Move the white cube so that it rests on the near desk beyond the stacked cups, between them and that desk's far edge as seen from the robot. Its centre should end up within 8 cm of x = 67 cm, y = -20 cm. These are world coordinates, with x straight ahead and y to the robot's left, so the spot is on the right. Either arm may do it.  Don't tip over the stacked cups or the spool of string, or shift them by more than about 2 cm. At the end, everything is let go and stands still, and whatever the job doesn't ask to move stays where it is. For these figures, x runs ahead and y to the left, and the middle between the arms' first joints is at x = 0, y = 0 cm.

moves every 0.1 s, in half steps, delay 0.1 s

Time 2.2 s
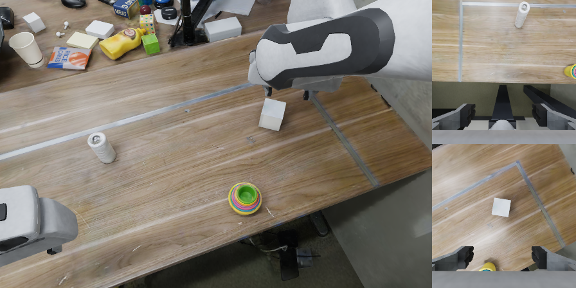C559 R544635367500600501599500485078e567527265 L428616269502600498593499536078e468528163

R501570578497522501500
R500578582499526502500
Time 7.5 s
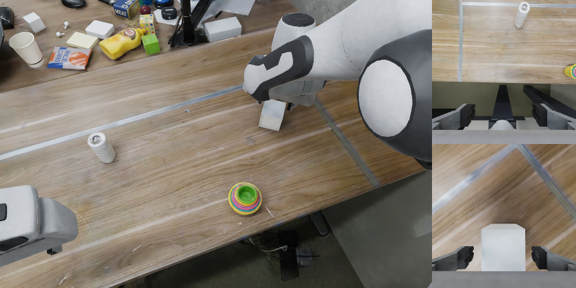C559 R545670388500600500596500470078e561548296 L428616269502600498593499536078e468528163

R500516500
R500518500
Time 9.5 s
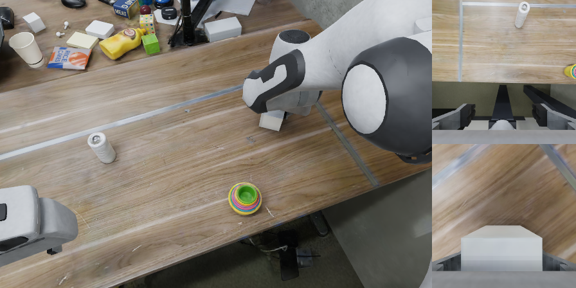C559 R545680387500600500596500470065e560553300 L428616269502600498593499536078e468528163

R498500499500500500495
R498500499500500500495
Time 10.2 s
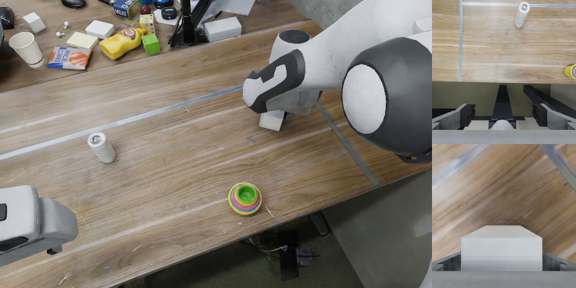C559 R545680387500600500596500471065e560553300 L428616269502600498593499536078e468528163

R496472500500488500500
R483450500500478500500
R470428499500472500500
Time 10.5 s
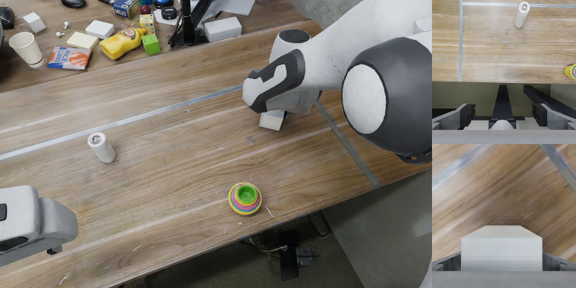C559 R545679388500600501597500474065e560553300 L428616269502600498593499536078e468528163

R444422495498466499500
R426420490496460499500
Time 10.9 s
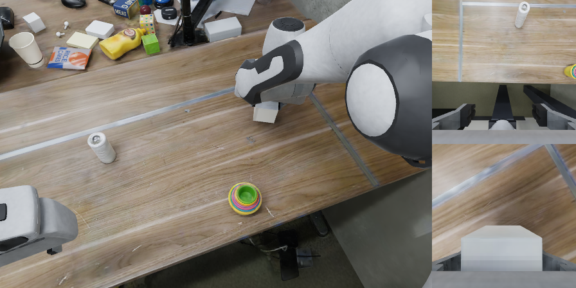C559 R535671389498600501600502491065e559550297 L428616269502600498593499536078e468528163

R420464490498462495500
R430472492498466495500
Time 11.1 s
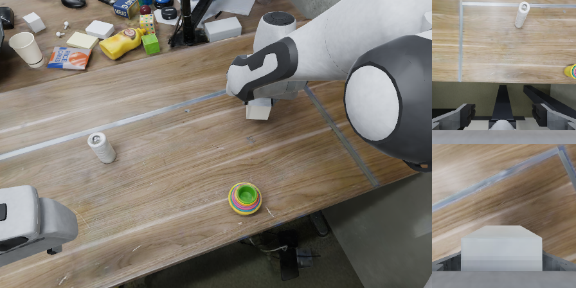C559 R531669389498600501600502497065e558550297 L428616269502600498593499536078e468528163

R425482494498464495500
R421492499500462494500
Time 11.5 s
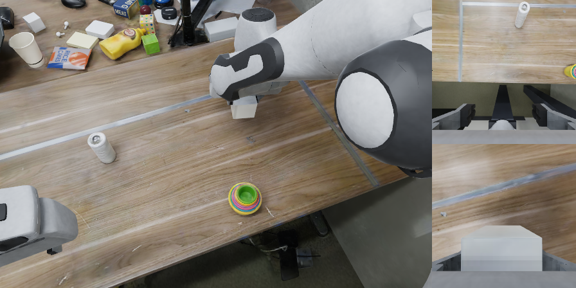C559 R519667388497600501599502513065e555550296 L428616269502600498593499536078e468528163

R429528504499464493500
R435530506498466495500
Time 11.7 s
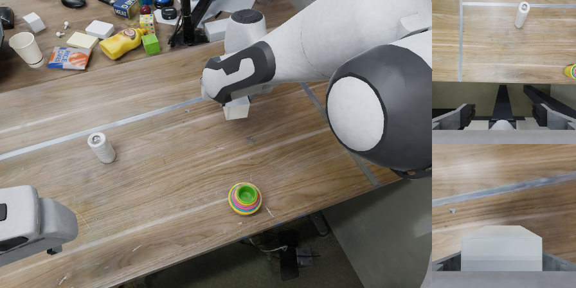C559 R513668388498600501598502521065e553552297 L428616269502600498593499536078e468528163

R448534507498474495500
R464534509500482496500
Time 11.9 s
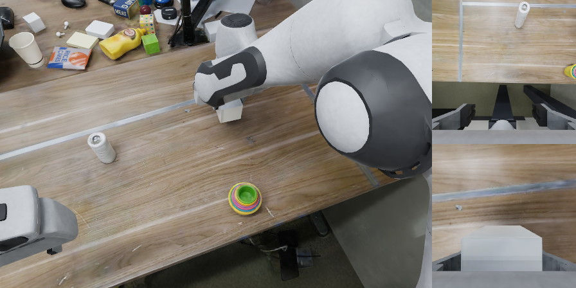C559 R507672388497600500595503530065e551555299 L428616269502600498593499536078e468528163

R477530508500488494500
R484524507500492494500
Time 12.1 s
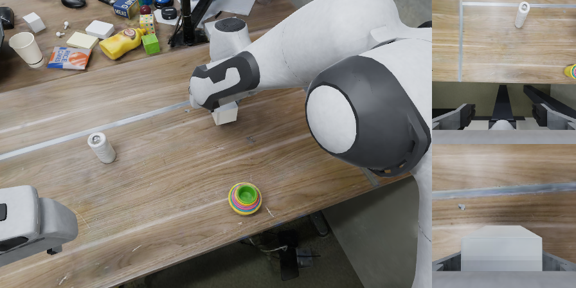C559 R506674388497600500595503532065e550557300 L428616269502600498593499536078e468528163

R486516507502494494500
R489512506502494494500
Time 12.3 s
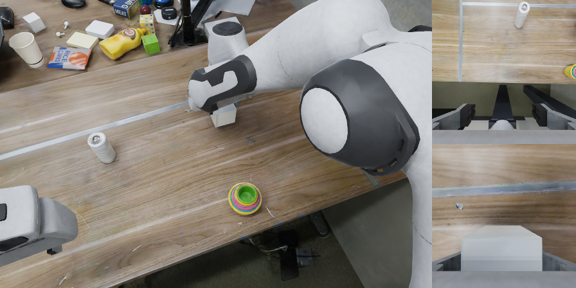C559 R505677388498600499594502533065e549560301 L428616269502600498593499536078e468528163

R491510505502494494500
R493510506502496494500
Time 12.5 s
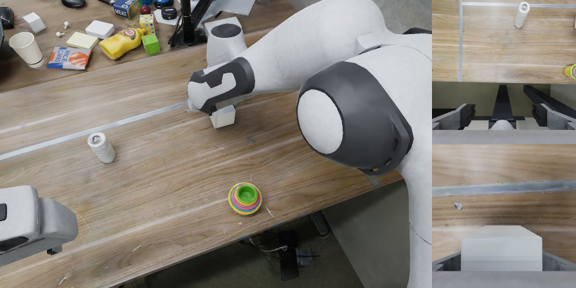C559 R504678388498600499594502533065e549560302 L428616269502600498593499536078e468528163

R494512504502496494500
R496510505504496495500
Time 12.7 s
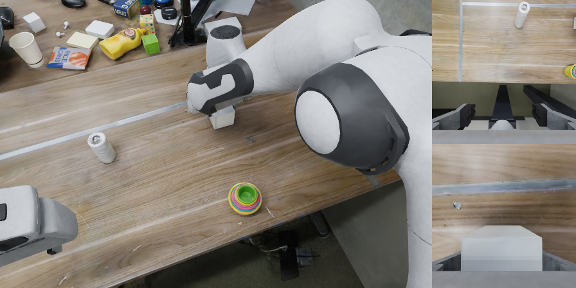C559 R504680388498600498594502534065e549561302 L428616269502600498593499536078e468528163

R496506505504496495500
R497504503504496495500
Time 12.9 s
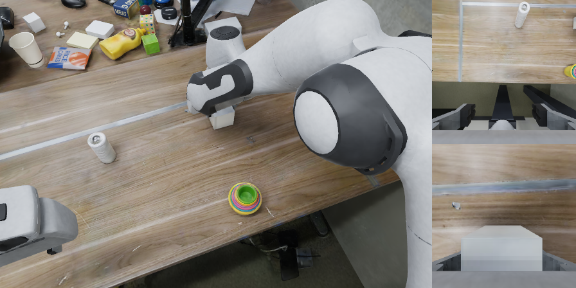C559 R504680389498600499594502534065e549562303 L428616269502600498593499536078e468528163

R497504503502496494500
R497504503502496494500
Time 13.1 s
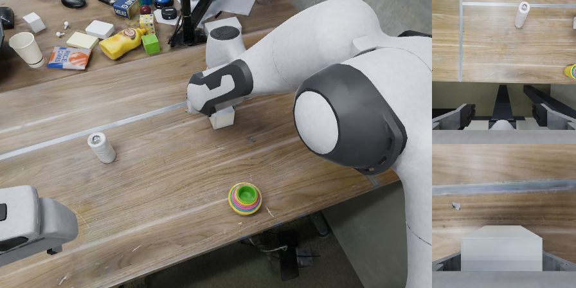C559 R504680389498600499594502534065e549562303 L428616269502600498593499536078e468528163

R497504503502496494500
R497504503502496494500
R497504503502496494500
R497504501
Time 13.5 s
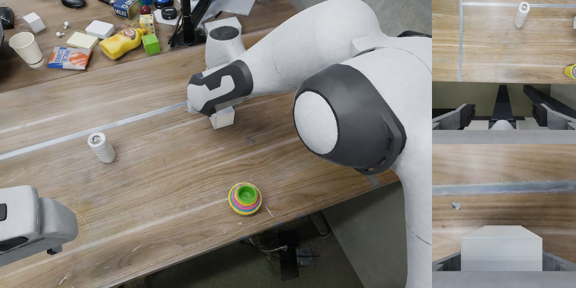C559 R504680389499600499594501535065e548562303 L428616269502600498593499536078e468528163

R497504501
hold
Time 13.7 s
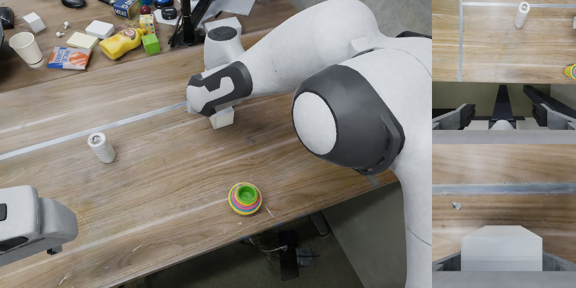C559 R503680389500600500593500536065e548562303 L428616269502600498593499536078e468528163

hold
R501504498500502500514
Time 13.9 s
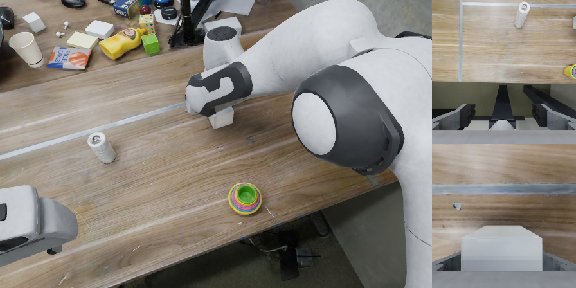C559 R503680389500600500593500536065e548562303 L428616269502600498593499536078e468528163

R501504498500502500514
R501502498500502500511
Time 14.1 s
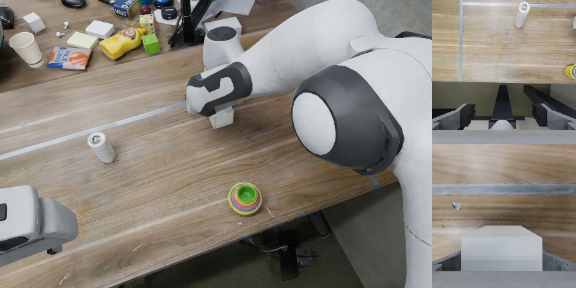C559 R503681389500600500593500536078e548562303 L428616269502600498593499536078e468528163

hold
R499492502
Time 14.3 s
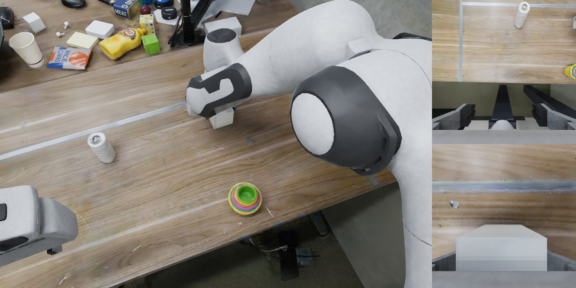C559 R503682389500600499593500536078e548563303 L428616269502600498593499536078e468528163

R499490502
R499478502
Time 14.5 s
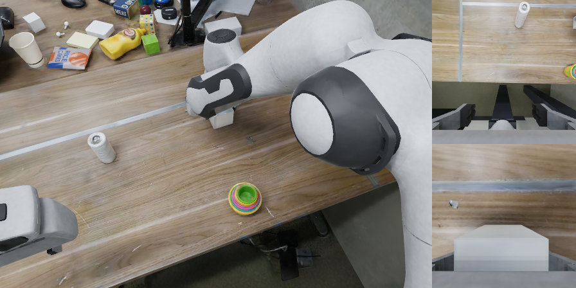C559 R503682389500600499593500536078e548563303 L428616269502600498593499536078e468528163

R500466500
R501448498
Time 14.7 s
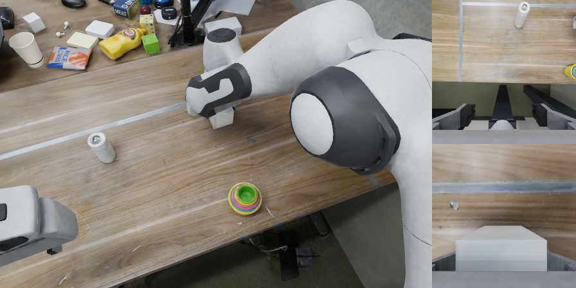C559 R503681389500600500593500536078e548563303 L428616269502600498593499536078e468528163

R502432494
R504408491
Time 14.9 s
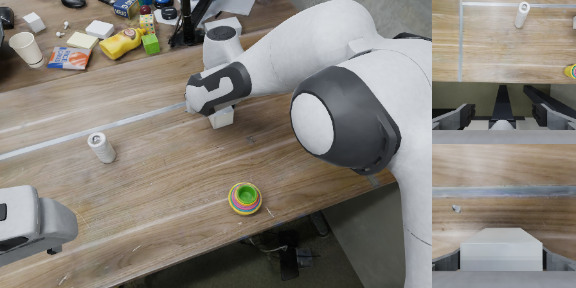C559 R503679390499600501593500536078e548562303 L428616269502600498593499536078e468528163

R506390485
R507370483
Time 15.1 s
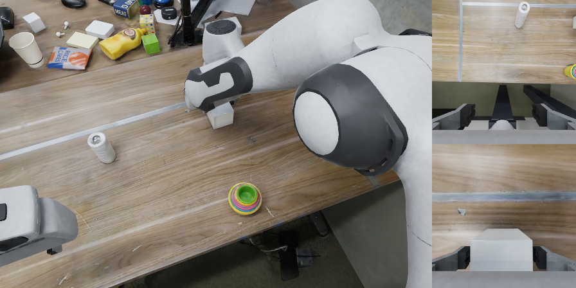C559 R502673392500600502593500536078e549559301 L428616269502600498593499536078e468528163

R506360479
R508392475
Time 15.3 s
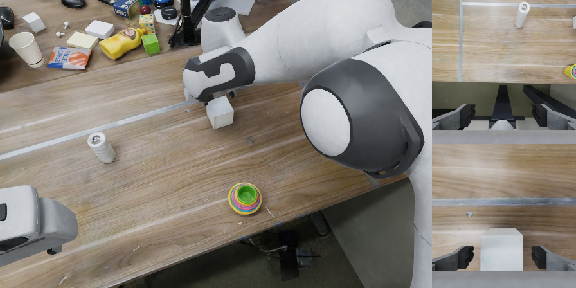C559 R502667392500600502593499536078e549557299 L428616269502600498593499536078e468528163

R509430473
R509468471495502502500
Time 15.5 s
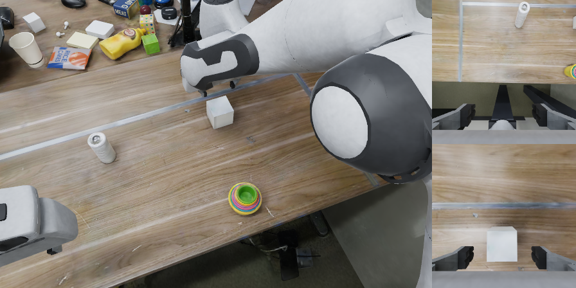C559 R502656393501600503593498536078e550553297 L428616269502600498593499536078e468528163

R509492471493502501500
R509498471493502501500
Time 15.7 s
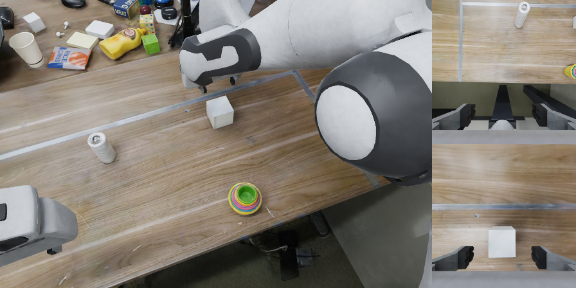C559 R502656392501600502593498536078e550552296 L428616269502600498593499536078e468528163

R509496473495502502500
R507492477495502502500
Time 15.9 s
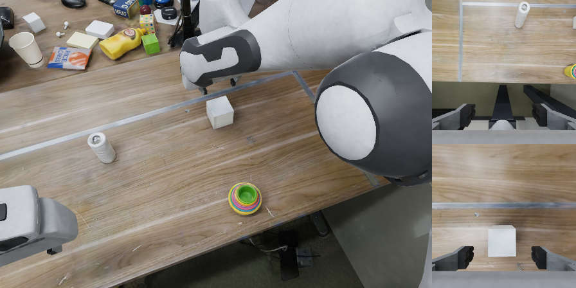C559 R502656392501600502593498536078e550552296 L428616269502600498593499536078e468528163

R507492477
R506490479
R506490479
R506490479
R506490479
R506490479
R506490479
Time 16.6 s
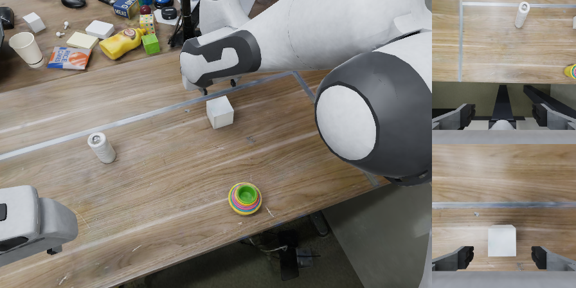C559 R503657391501600502593498536078e550552296 L428616269502600498593499536078e468528163

R506490481
R503488486
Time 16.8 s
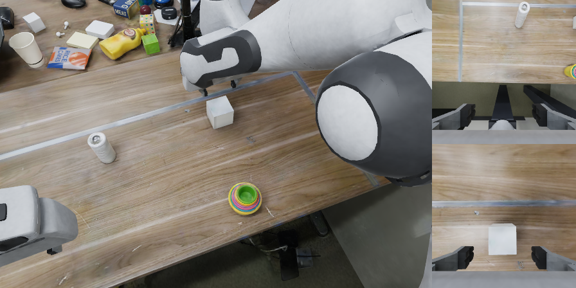C559 R503657390501600501594499535078e551551295 L428616269502600498593499536078e468528163

R504490491
R503492493
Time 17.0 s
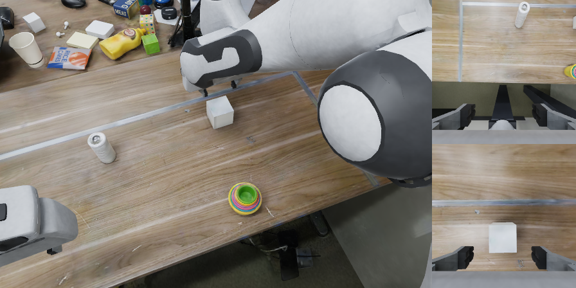C559 R503656390501600501594499535078e551551295 L428616269502600498593499536078e468528163

R503494493
R503494493
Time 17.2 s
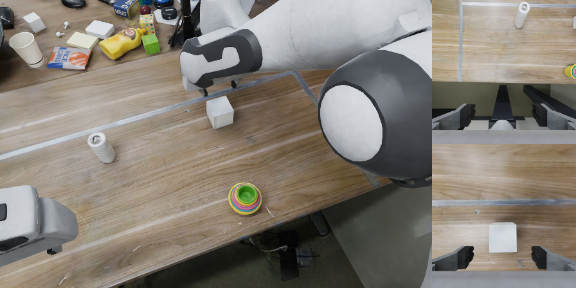C559 R503656390501600501594499535078e551551295 L428616269502600498593499536078e468528163

R504494495
R503494497
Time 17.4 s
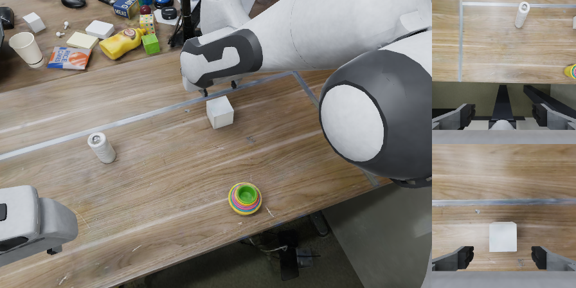C559 R503656390501600500594499535078e551550295 L428616269502600498593499536078e468528163

R503496497
R501496496
R501496496
R501496496
R501496496
R501496496
R503496499
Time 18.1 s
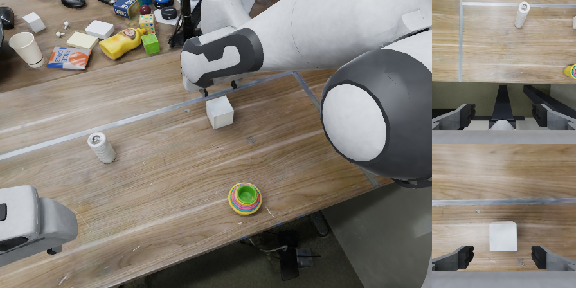C559 R503656389500600500594500535078e551550295 L428616269502600498593499536078e468528163

R501498498
hold
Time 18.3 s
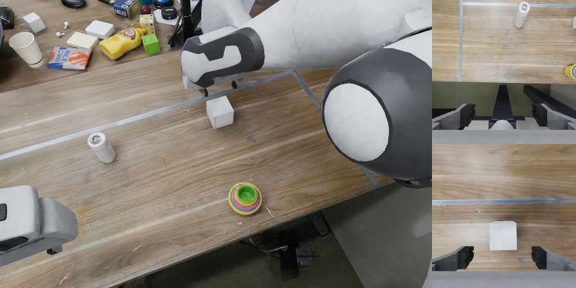C559 R503655389500600500594500535078e551550294 L428616269502600498593499536078e468528163

hold
hold
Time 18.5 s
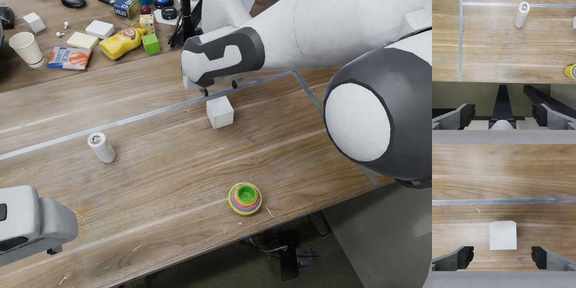C559 R503655389500600500594500535078e551550294 L428616269502600498593499536078e468528163

hold
hold
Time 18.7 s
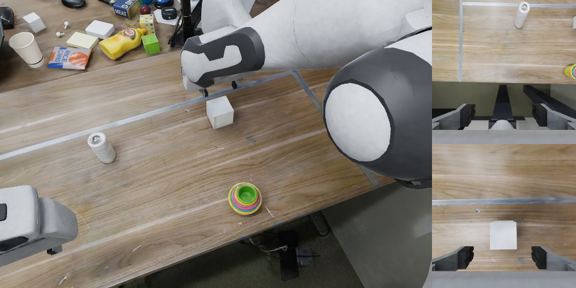C559 R503655389500600500594500535078e551550294 L428616269502600498593499536078e468528163

done
